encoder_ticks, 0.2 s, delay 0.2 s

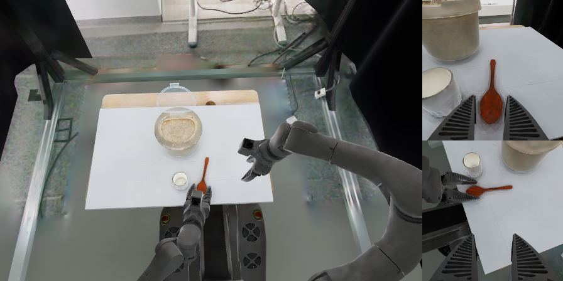R joints 42 -50 -127 -115 81 -56 27, 470 -130 185, 9 24 -97, 94 -34 0, 71. L joints 101 26 30 -139 -43 51 48, 456 49 22, 77 -15 -62, -19 -98 0, 58. Camera 72 37 1240, 45 -3 -89, -4 -100 1
2525,1478,603,741,2967,1412,2352,71,3194,2339,2389,472,1562,2624,2598,58

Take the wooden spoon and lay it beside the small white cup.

2525,1478,603,741,2967,1412,2352,72,3202,2332,2372,432,1543,2662,2620,59
